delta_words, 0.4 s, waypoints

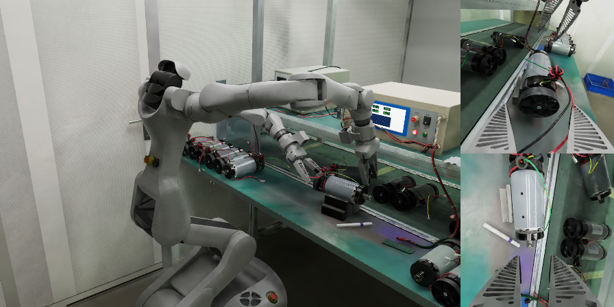R 537 617 1428, 29 95 15, 67 -31 67, 56. L 372 702 1609, 54 55 -64, -68 -16 -71, 119. Base. Camera 815, 0 34 94, 100 0 0

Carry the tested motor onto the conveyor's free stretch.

R left 7 down 18 away 4 ccw 1 open 1 L right 0 tipaway 0 open 1 B500500500
